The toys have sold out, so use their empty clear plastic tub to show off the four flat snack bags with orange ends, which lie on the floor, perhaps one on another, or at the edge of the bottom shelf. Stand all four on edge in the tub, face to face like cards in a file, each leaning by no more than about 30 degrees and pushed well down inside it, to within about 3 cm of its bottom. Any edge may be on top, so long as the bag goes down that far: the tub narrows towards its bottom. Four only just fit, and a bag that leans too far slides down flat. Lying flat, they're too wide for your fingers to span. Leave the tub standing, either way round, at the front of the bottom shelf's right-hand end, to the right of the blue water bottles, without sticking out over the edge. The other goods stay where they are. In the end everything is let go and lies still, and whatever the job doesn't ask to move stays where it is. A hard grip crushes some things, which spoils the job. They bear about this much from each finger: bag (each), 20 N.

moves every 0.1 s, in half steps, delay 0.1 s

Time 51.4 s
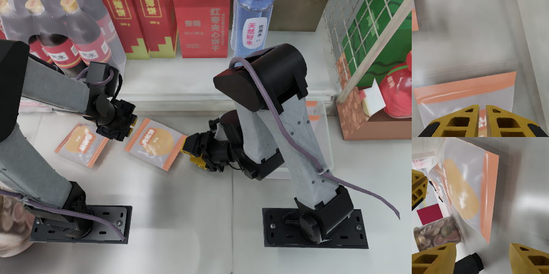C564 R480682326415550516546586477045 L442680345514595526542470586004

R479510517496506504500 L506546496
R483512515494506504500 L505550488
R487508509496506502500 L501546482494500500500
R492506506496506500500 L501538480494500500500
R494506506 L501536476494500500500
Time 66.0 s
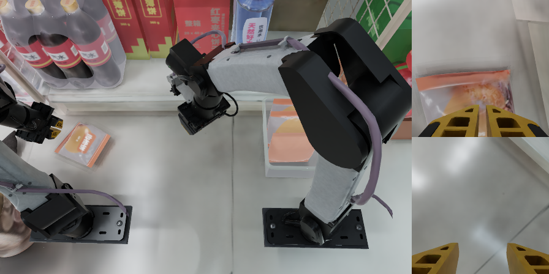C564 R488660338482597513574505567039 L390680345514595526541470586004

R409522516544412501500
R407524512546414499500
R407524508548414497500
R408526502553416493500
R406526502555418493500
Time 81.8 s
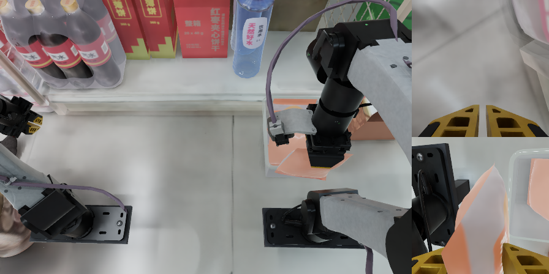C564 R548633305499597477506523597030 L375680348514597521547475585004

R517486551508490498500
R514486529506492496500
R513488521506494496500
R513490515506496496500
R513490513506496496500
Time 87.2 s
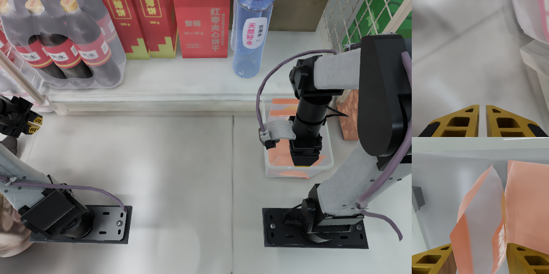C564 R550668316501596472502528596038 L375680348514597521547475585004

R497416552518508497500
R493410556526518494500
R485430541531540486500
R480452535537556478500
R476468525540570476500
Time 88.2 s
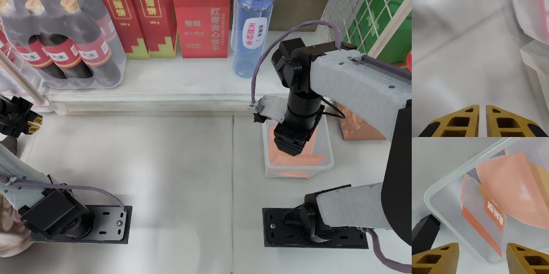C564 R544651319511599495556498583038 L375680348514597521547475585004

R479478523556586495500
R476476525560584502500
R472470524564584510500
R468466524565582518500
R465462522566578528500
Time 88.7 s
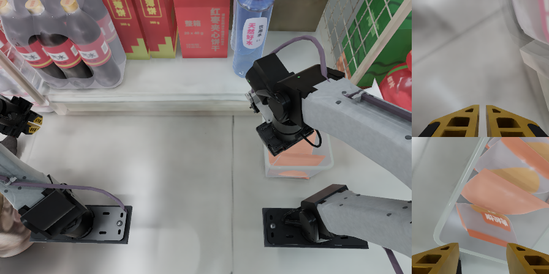C564 R538649320517596521586475544038 L375680348514597521547475585004

R463460520566574536500
R471464518552560533500
R481470519540548529500
R491478517527532520500
R493480516519520513500
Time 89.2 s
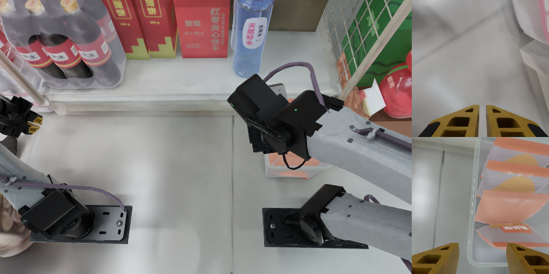C564 R532645321513589543598483505038 L375680348514597521547475585004

R493482516515510509500
R493482516514504505500
R493484516512502505500
R493484514512502505500
R495486510508502502500
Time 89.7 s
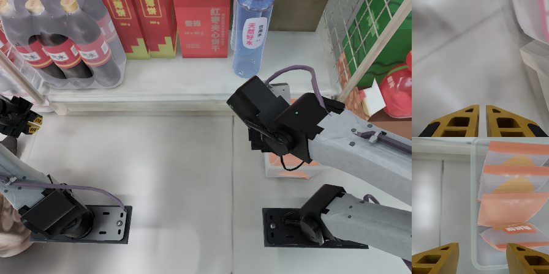C564 R532645322513588546599486498038 L375680348514597521547475585004

R498490508506500502500
R498494506
R498494504
hold
hold
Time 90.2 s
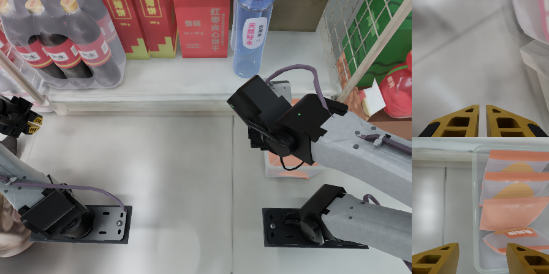C564 R531643323512586549599488497038 L375680348514597521547475585004

hold
R498508500
R498518500498498500500
R500546494492498498500
R507574486486498495500
R509584485484498495500
R507584484484498497500
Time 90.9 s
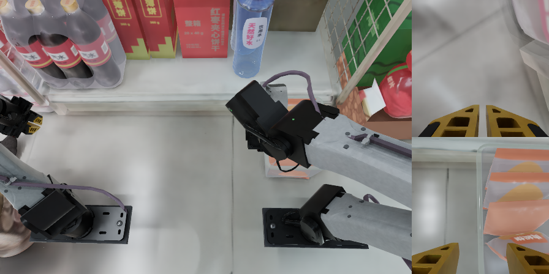C564 R530649324512586550599488497038 L375680348514597521547475585004

R508568493486498499500
R508558496488498499500
R510552501490496499500
R510550501490496499500
R510550501488496499500
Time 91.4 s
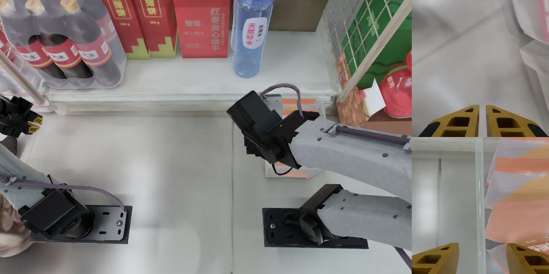C564 R531660326512587548599488497038 L375680348514597521547475585004

R508548500488496499500
R506540494490494499500
R507532490490494499500
R505522488490496499500
R503518488492498500500
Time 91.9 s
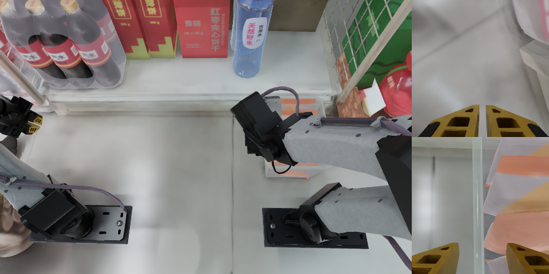C564 R532666328513588547599487498038 L375680348514597521547475585004

R501514488492498502500
R501512488494498502500
R501512488494498502500
R501512488494498502500
R501510490494498502500
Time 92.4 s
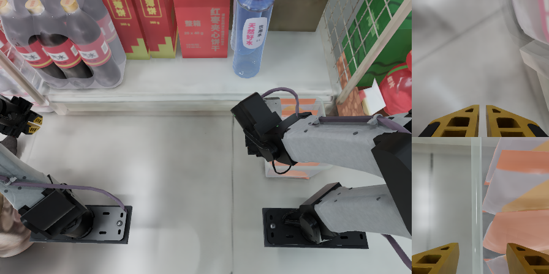C564 R532667328513588546599487498038 L374680348514597521547475585004

R500508494
R500504496
R500504498
R502504498
R502502498
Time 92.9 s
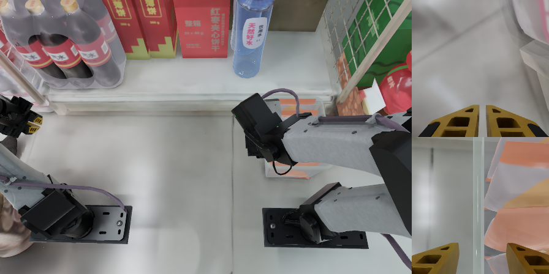C564 R532668327512589544599487499038 L374680348514597521547475585004

hold
hold
R500502498500500500462
R500502498500500500462
R498500500500500500486
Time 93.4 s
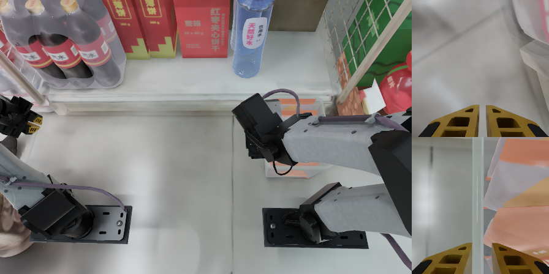C564 R532668327511589544599488499009 L374680348514597521547475585004

hold
hold
R498498502
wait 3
R500496502
R500486502
R500474502
R500452498
R500432498
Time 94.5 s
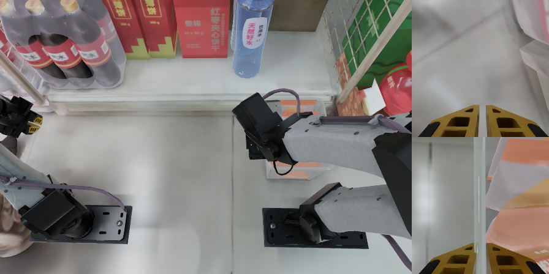C564 R533667325512591541599487499005 L374680348514597521547475585004

R498412504512500503496
R491394517520500503496
R488376529528500506496
R490368531532502504496
R498364532530502502496
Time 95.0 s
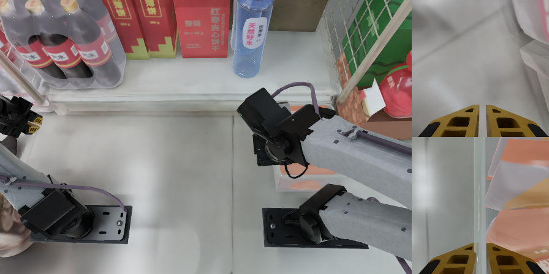C564 R535656316512594532599487502005 L374680348514597521547475585004

R506364536528504502496
R509360547528502502496
R513358553528502500496
R513380549526500498496
R513404543526498498496
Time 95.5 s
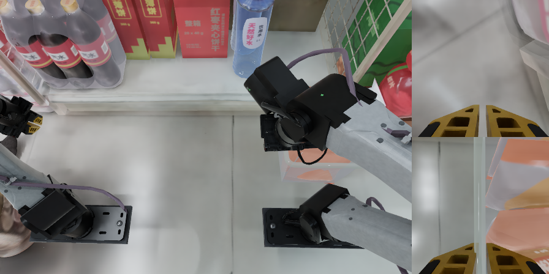C564 R536636317510594534599489499005 L374680348514597521547475585004

R512434535522496495496
R512448529520498495496
R508454527520498495496
R508454529520498495496
R508452529522498495496
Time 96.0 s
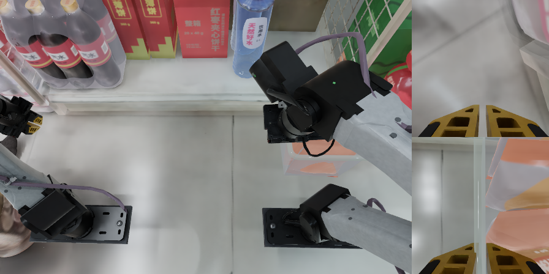C564 R536632318510593535599490500005 L374680348514597521547475585004

R508452529522498495496
R510458527520500495496
R513472519516502493496
R513484513510502493496
R507492508506502496496
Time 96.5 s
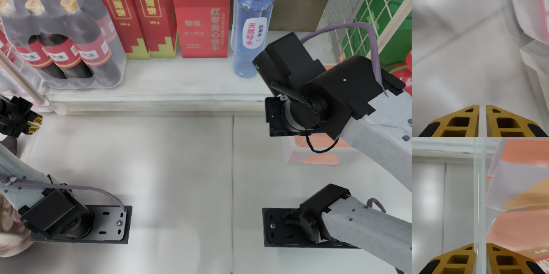C564 R537627321510590541599489500005 L374680348514597521547475585004

R504496506
R500498504
hold
hold
hold
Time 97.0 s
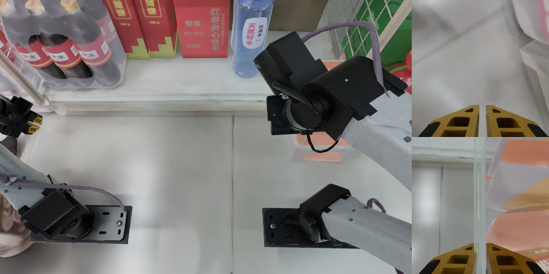C564 R537626322511589543599487500005 L374680348514597521547475585004

hold
R500500508
R499500516
R500502540
R496506560
R496508572494496500496
R494510574492492500496
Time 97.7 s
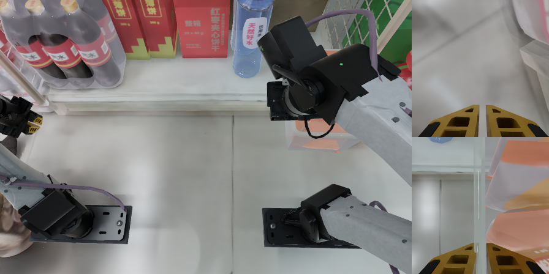C564 R538626330513588545599487496005 L374680348514597521547475585004

R494512574494490502496
R492514574494490502496
R490518570494490504496
R490522570496492504496
R490526566496492506496
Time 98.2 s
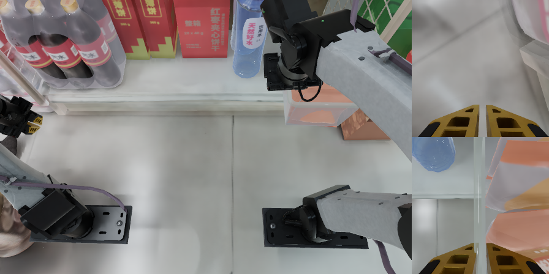C564 R539628347515589544599485496005 L374680348514597521547475585004

R490526562496494506496
R489526551496494506496
R487528545498494506496
R486526529498494508496
R487526517498494508496
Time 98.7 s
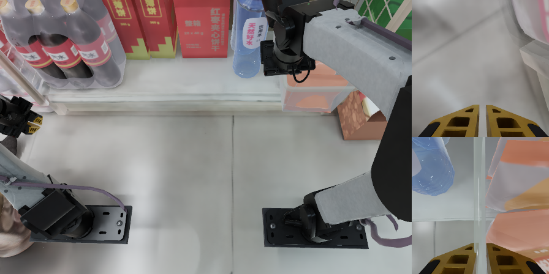C564 R539634359515589543599485497005 L374680348514597521547475585004

R488520507498494508496
R488518503498496506496
R488518495496496506496
R490518493496496506496
R490516493496496506496
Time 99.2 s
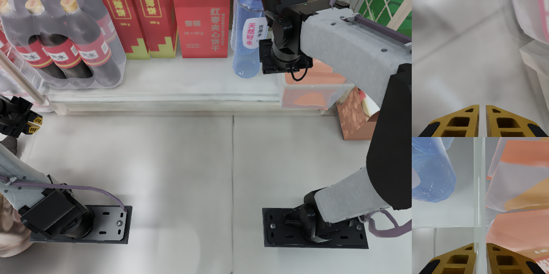C564 R539635362514588544599485498005 L374680348514597521547475585004

R491516491496496506496
R491516491494496506496
R491516491494496506496
R493516492496498506496
R494514492496498504496
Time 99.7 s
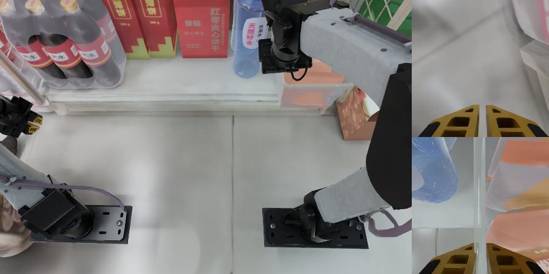C564 R538636362513589544599487499005 L374680348514597521547475585004

R496512492
R498508494
R500506496
R500504496
R500504498
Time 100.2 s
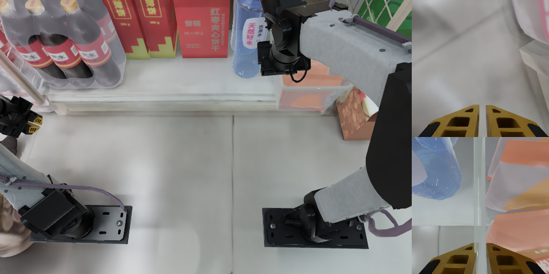C564 R538637361511589543599488500005 L374680348514597521547475585004

R500500498
R500500498500500500532
R500500500500500500532
R498502496498500502520
R494504494496500506500
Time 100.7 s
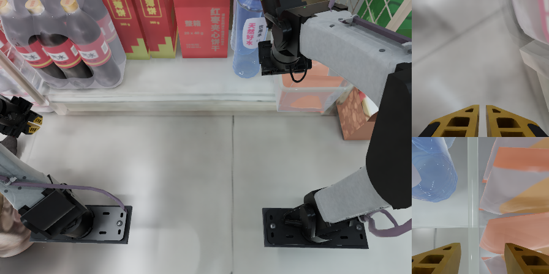C564 R539637362513589545599485499035 L374680348514597521547475585004

R492504494496500506500
R492504496498500506500
R492502494498500506500
R492498494498500506500
R493480486
R495460482
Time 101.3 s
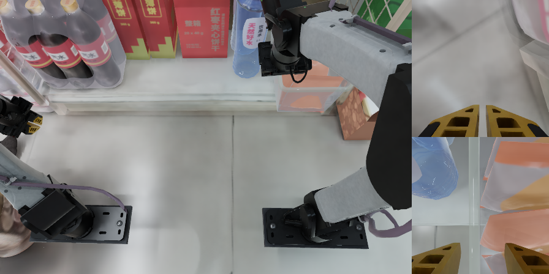C564 R539637360513590543599486500035 L374680348514597521547475585004

R495436476
R496422472508500504500
R513438455511500509500
R528458442513500511500
R545492419513498513500
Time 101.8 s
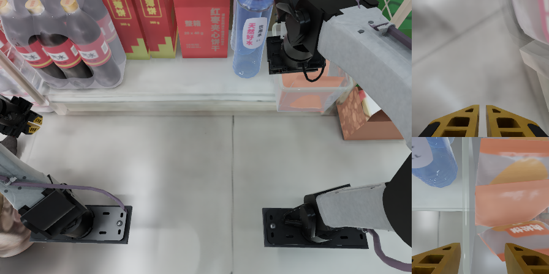C564 R541624353511588546599489499035 L374680348514597521547475585004

R558524403507496512500
R556534405507494512500
R547532415509490513500
R528528440506486508500
R508526460502484506500
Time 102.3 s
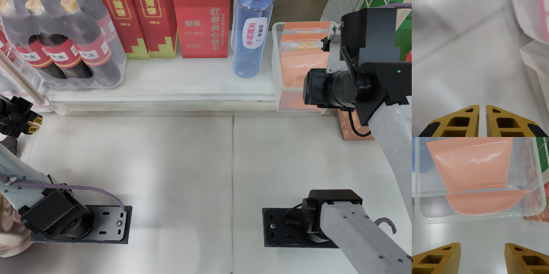C564 R556623334507582557600497492035 L374680348514597521547475585004

R493526482496484506500
R489526487492486504500
R488524493492490504500
R490522493492494502500
R492522496494496502500
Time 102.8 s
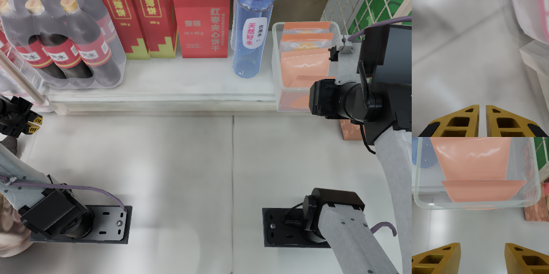C564 R556623331503581559600498497035 L374680348514597521547475585004

R494522494494496502500
R496518496494496502500
R496508500
R498506500
hold
